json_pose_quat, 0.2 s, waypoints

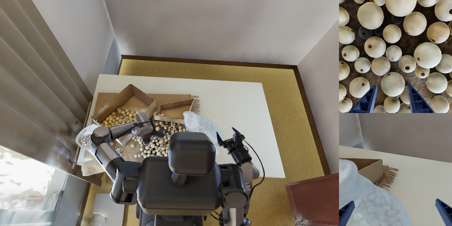R 334 -305 236, 92 29 -28, 31 -95 2, 101. L 340 202 37, 0 0 -100, -100 0 0, 37. Camera -102 42 1315, 46 0 -89, 2 -100 1
{"right": {"position": [0.334, -0.305, 0.236], "rotation": [0.086, -0.790, -0.129, -0.593], "gripper": 0.101}, "left": {"position": [0.340, 0.202, 0.037], "rotation": [0.000, -0.705, 0.709, -0.002], "gripper": 0.037}}

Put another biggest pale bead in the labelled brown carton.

{"left": {"position": [0.339, 0.203, 0.029], "rotation": [-0.001, -0.704, 0.710, -0.001]}}
